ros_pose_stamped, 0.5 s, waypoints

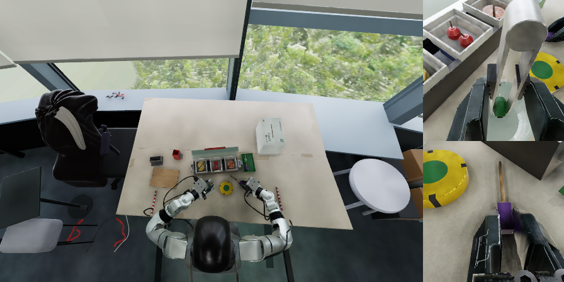R 297 -151 10, 49 73 -48, 82 -57 -1, 12. L 276 23 80, 61 -66 -44, -72 -70 6, 28. Camera 62 0 1050, 43 2 -90, 3 -100 -1
right_pose: {position: {x: 0.2972, y: -0.1511, z: 0.0101}, orientation: {x: -0.763, y: -0.396, z: -0.448, w: 0.243}}
right_gripper: {position: 0.0124}
left_pose: {position: {x: 0.2757, y: 0.0228, z: 0.0799}, orientation: {x: 0.789, y: -0.316, z: 0.475, w: 0.228}}
left_gripper: {position: 0.0277}

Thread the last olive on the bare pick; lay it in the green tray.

right_pose: {position: {x: 0.2962, y: -0.1504, z: 0.0193}, orientation: {x: -0.763, y: -0.397, z: -0.448, w: 0.244}}
right_gripper: {position: 0.0000}
left_pose: {position: {x: 0.2747, y: 0.0227, z: 0.0913}, orientation: {x: 0.790, y: -0.316, z: 0.474, w: 0.227}}
left_gripper: {position: 0.0177}
